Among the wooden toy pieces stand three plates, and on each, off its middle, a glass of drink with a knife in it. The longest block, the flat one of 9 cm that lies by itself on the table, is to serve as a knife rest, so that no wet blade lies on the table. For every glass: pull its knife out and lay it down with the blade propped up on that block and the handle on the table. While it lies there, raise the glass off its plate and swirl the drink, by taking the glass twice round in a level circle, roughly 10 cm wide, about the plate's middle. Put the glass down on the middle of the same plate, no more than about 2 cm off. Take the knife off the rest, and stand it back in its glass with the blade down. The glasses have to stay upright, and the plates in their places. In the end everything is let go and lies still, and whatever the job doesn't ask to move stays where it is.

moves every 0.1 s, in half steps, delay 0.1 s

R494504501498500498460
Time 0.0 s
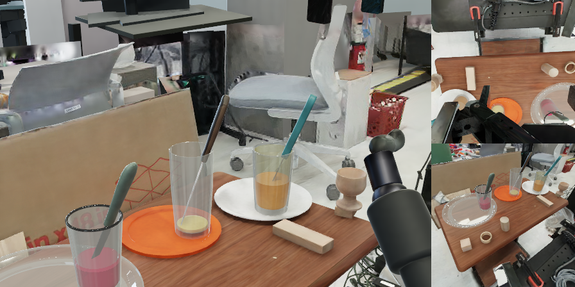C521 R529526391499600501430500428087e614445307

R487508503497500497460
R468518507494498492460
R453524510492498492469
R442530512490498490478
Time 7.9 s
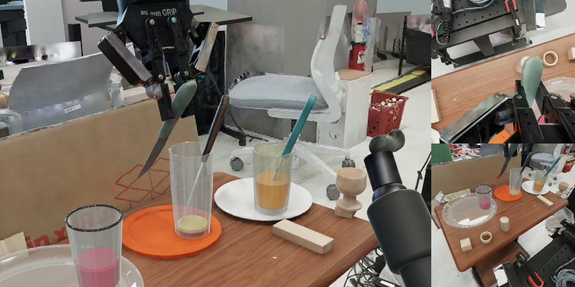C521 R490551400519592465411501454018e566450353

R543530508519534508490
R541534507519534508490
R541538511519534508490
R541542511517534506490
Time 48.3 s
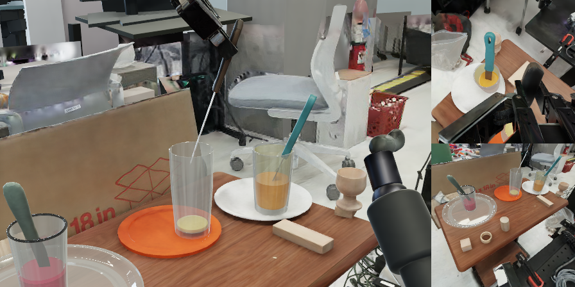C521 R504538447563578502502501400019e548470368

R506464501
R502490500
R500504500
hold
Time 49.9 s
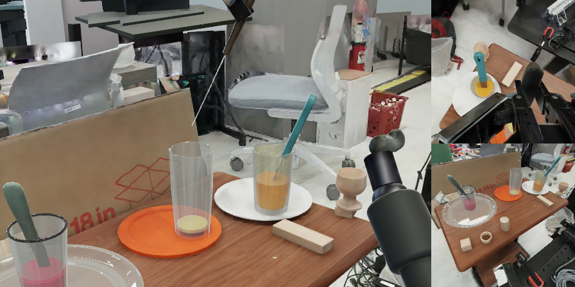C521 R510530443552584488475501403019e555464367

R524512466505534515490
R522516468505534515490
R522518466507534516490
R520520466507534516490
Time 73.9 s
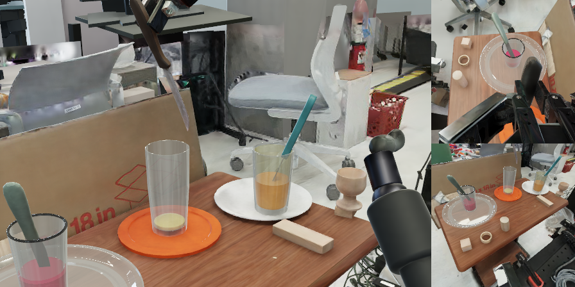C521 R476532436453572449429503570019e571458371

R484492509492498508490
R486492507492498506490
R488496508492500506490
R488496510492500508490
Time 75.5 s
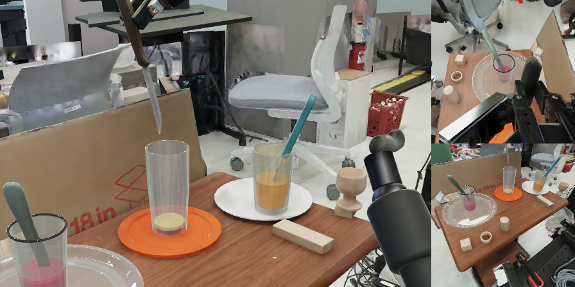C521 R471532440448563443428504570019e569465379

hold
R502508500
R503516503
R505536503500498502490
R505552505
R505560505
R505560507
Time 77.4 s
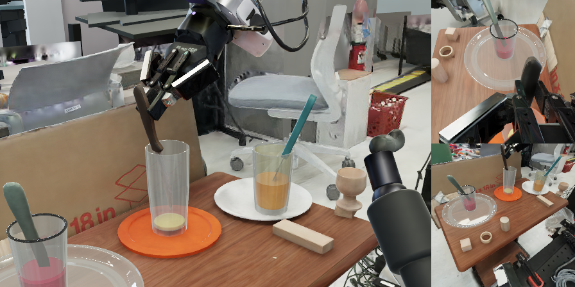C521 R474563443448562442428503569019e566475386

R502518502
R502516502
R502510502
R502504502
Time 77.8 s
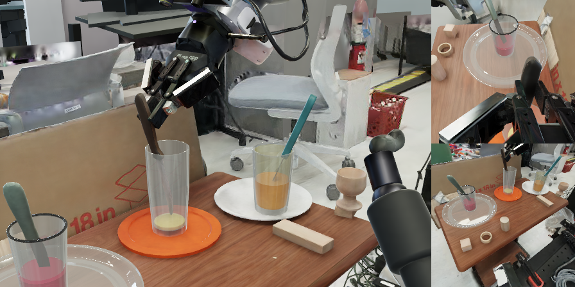C521 R475566443448562442428503569019e566476387

hold
hold
hold
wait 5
R500502498502500500525
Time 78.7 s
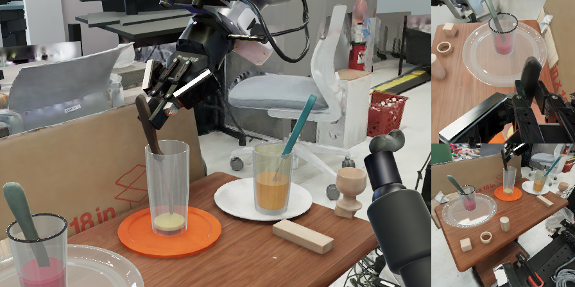C521 R475566443448563442428503569019e566476387

R500502498502500500525
R500502498500500500525
R500500500500500500516
R505490507500500500508
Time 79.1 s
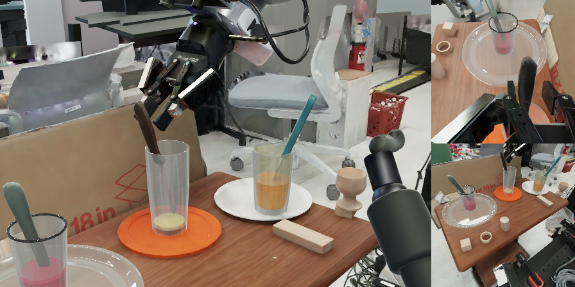C521 R475566443448563443428503569044e566475387

R510478512
R517470514500492500500
R522472511500484498500
R525486508503472497500
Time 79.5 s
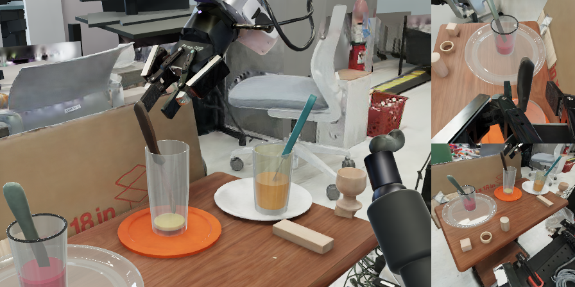C521 R478561445451563440424502565044e566477388

R527496506505464495500
R532500505505460495500
R532498505507460495500
R534500504507462495500
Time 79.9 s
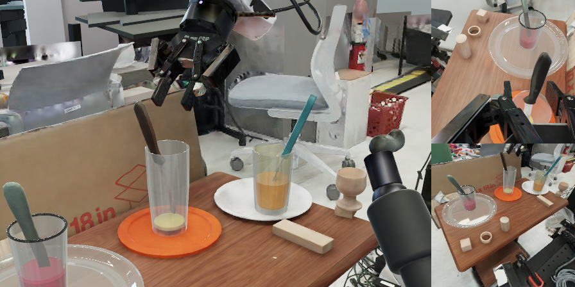C521 R484560445470567432409502542044e563485392

R534500504509462496500
R534502505509462498500
R536502506509462498500
R537504508509462498500
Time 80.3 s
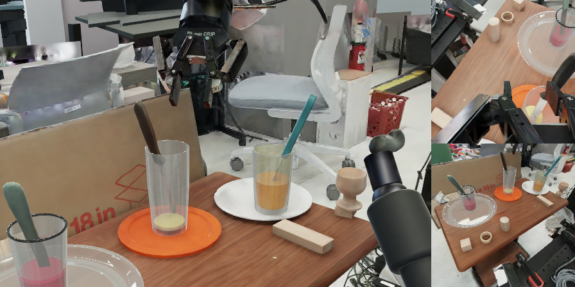C521 R491560445490571431401501516044e559494394

R539504509511462498500
R539502509510462500500
R541504509508462500500
R542504513508462502500
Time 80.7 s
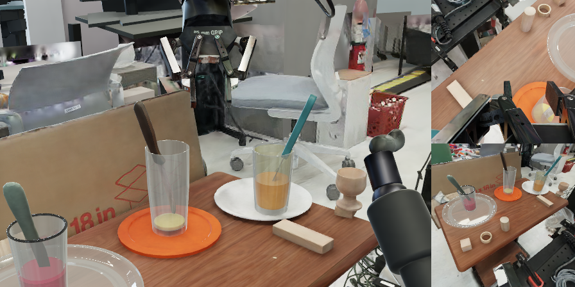C521 R499561446509576435401501488044e556499394

R542508515508462502500
R542506515506462501500
R539504517504462501500
R538506521504460501500
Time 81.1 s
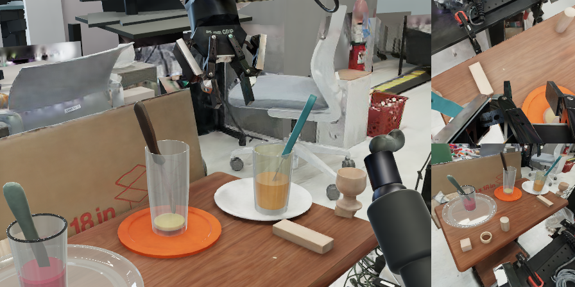C521 R507562449524578443408500461044e554499393

R538506523504460501500
R534504524502462500500
R532504523500462500500
R531506527500460500500
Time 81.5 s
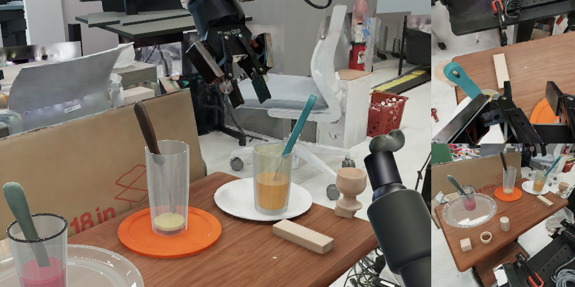C521 R513562453538579453423499436044e552497391

R529506527502460500500
R525504526502462500500
R525502524500464500500
R517506516500476500500
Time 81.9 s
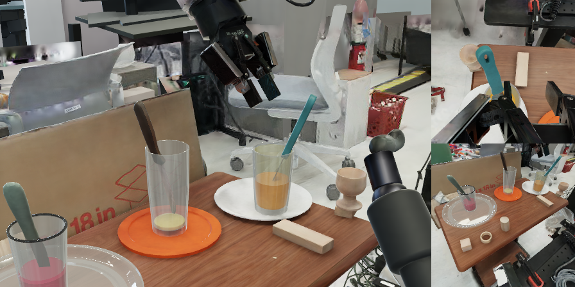C521 R518563459550580465444499417044e551493389

R513506513502480500500
R513500513500478500500
R515500516500478500500
R510504510500484500500
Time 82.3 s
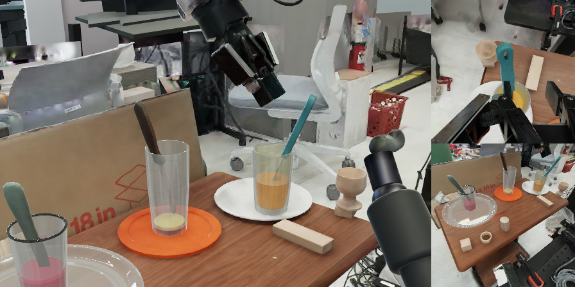C521 R520563461554580473456499410044e552488387

R510506510502484500500
R512502511502482500500
R510502512502480500500
R508502508500488500500
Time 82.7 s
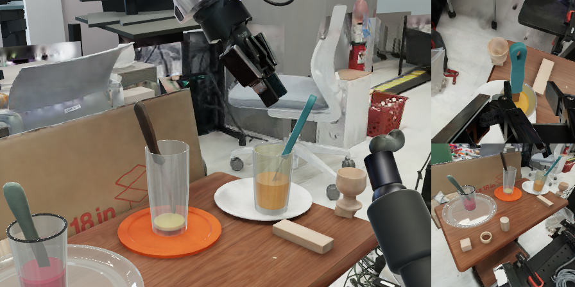C521 R522564463557580480468499405044e552485385

R503502503
hold
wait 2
R515520497
R528538494
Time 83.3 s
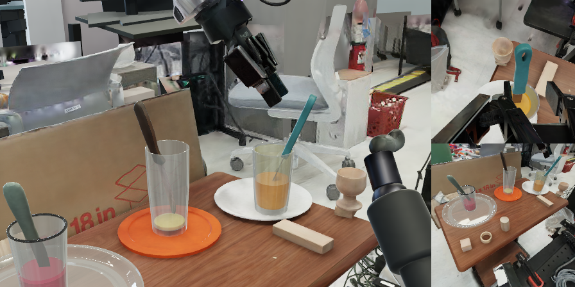C521 R523565464557580481469499405044e553483385

R533546491
R528538492
R518526492
R515522495
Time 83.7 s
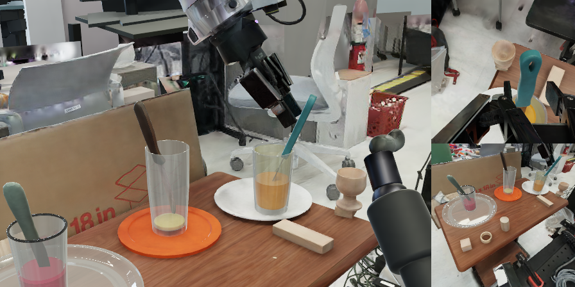C521 R529573462557580481469499405044e556480384

R509512498502500502460
R507506497502500502460
R503502497500500500460
R500502498500500500468
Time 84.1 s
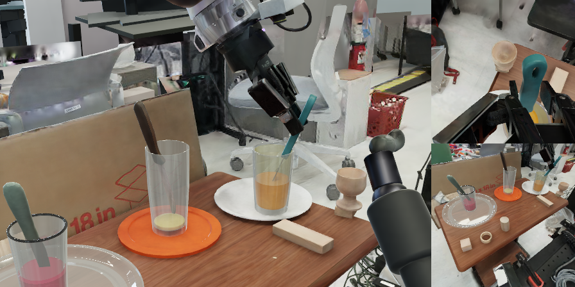C521 R531575461557580481470499405023e557478384

R498502502500500500478
R498502502500500500480
R500490500500500500480
R502480500500500500480
R509448498
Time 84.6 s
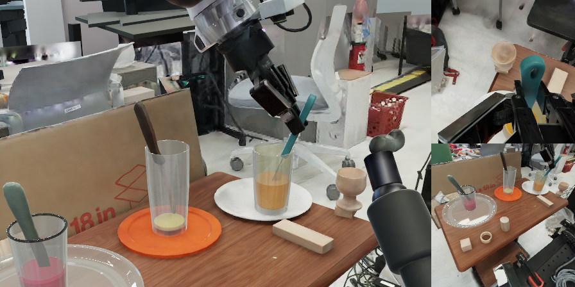C521 R531574461557580481470499405021e558477383

R515424497
R520406494
R520408492
R518420494
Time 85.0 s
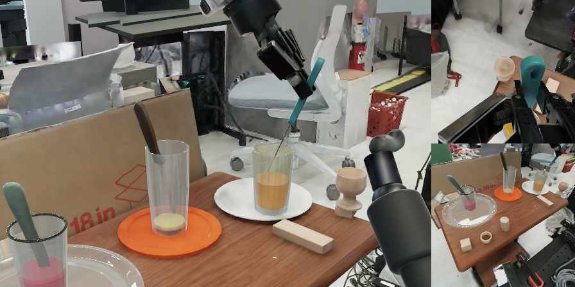C521 R534556461557580481470499405021e560471380

R515428495
R509460498
R504488499
R502506500
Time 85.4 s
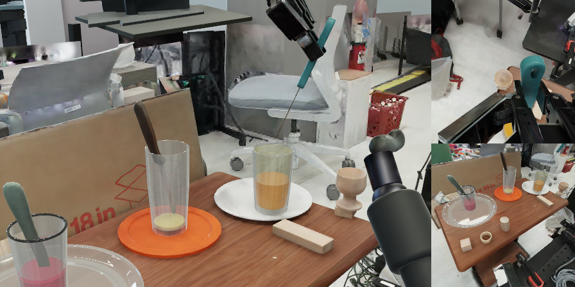C521 R536547460557580481470499405021e562467378

hold
hold
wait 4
R500496498502504502490
R500494498503510505490
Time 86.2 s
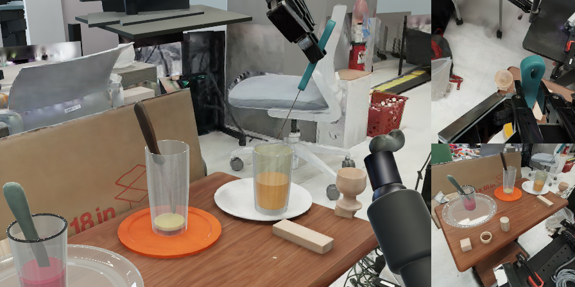C521 R536547460557580481469499405021e563467378

R502492490503522513490
R503494486504530517490
R502500480508532518490
R497506477511532517490
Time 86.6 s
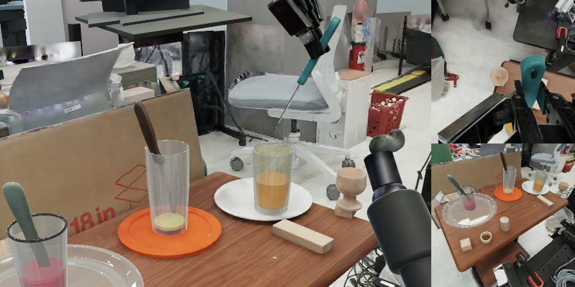C521 R537545459544586475451499413021e567463376

R492514472511534517490
R495514476511536517490
R497514479513534517490
R491516477513534515490
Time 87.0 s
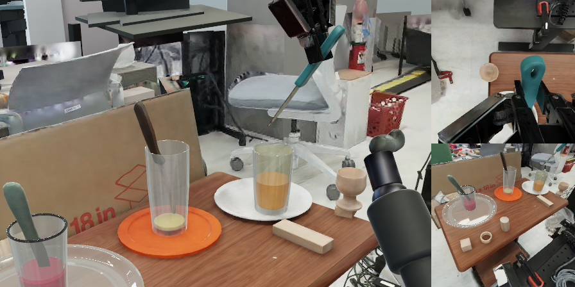C521 R535548454527593474431499428021e573457370

R491518477515534514490
R492518480515534514490
R492520480516534512490
R491518477516534512490
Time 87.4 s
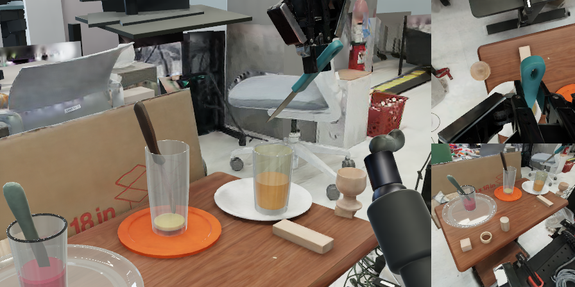C521 R534551450512597479415499447021e578450362

R488520481518534510490
R488520479519534508490
R488520479519534506490
R486522480519534506490
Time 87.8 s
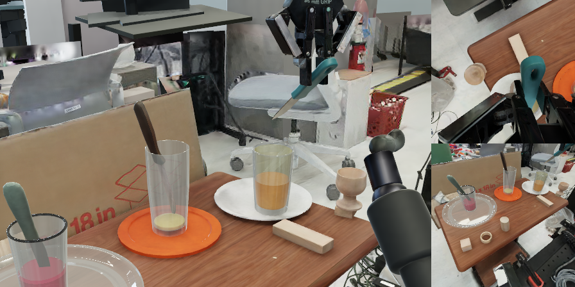C521 R531554447502600491405499470021e582446354

R488524481519534506490
R490524481520532504490
R489524483520532500490
R487524483520534500490
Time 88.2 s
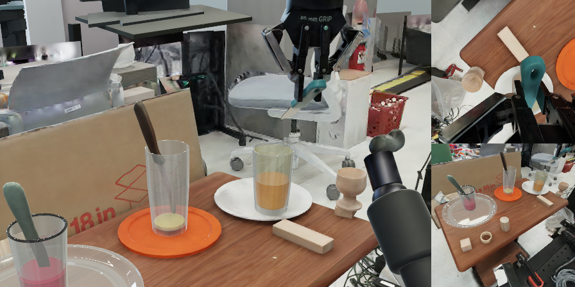C521 R529559443498600504400499494021e584443347

R484528480521534499490
R486528480521534499490
R484530480521534497490
R485532484519534496490
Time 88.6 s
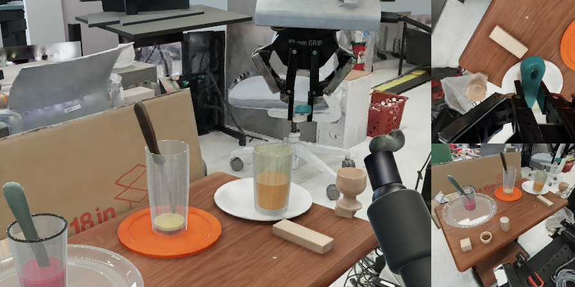C521 R526565439502598519402498519021e584443345

R483536484520534492490
R479540485520534492490
R477544483520534492490
R477544483518534492490
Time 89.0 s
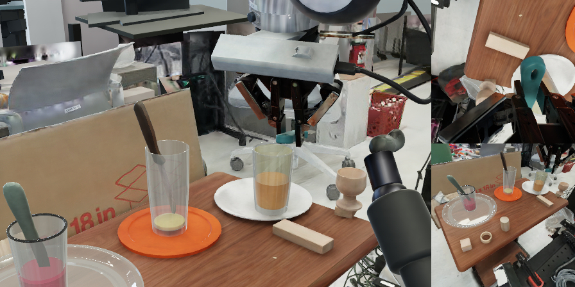C521 R522573435513595530410499543021e580444347

R479548485517536489490
R472552488515536487490
R472558488515536487490
R472558490513536489490
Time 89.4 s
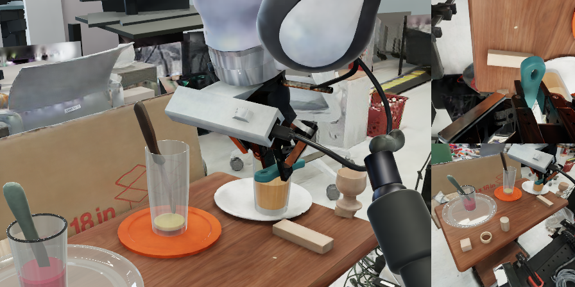C521 R518584431529589534424500565021e571449354

R472560490511536488490
R473562492509536488490
R480538496506522493490
R484532498503520495490
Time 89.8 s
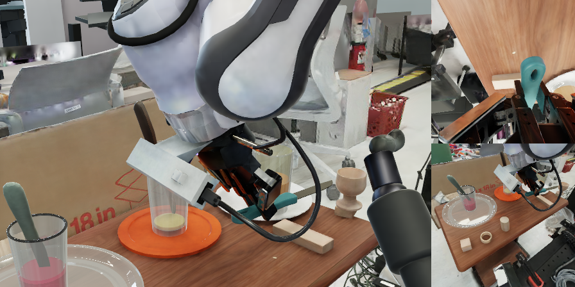C521 R513596429543585532440500580021e559458361

R492528500505524495490
R484544497504524493490
R484532497503512497490
R496516501500508498490
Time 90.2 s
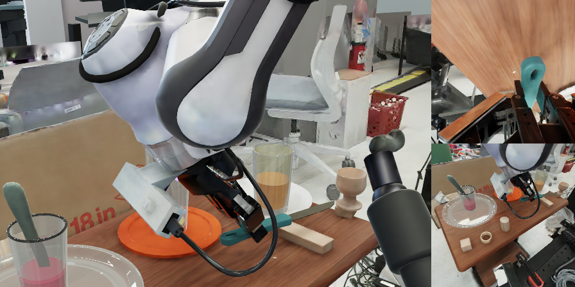C521 R511603428550582528452499588021e552464365

R502512502500506498490
R498522500500506498490
R494522499
R496514501500504498490
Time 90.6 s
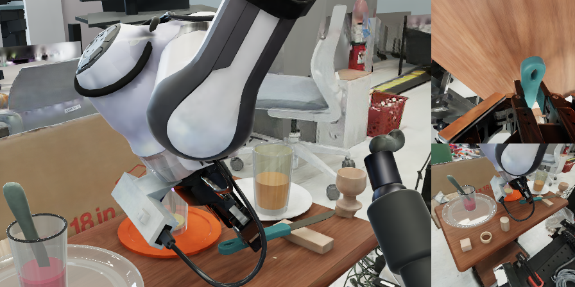C521 R511606428551582526455499589021e550467366

R498514502500506498490
R496518501500506498490
R496516499e480514496
R496508499e485506493
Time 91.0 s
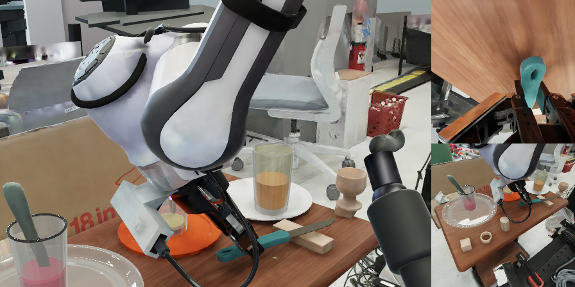C521 R511608428553581525457500590021e548469367

R496502499
hold
hold
hold
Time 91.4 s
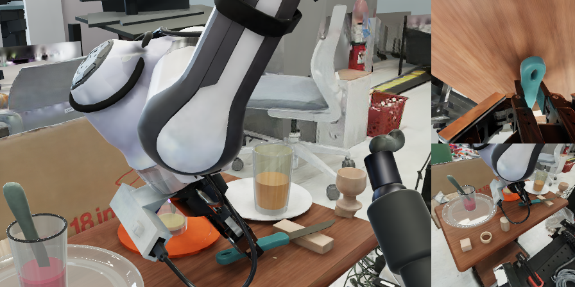C521 R511609428553581525457499590021e547469366

hold
hold
R498502500500502500524
R500504500500502500524
R500502500500500500524
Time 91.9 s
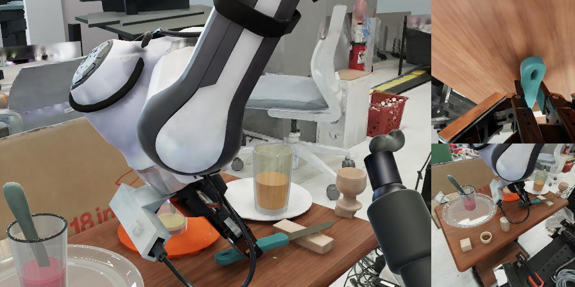C521 R511609428553581525458499591029e547469366

R500500500500500500515
R496488499500500500506
R495476497
R495460495497498503500
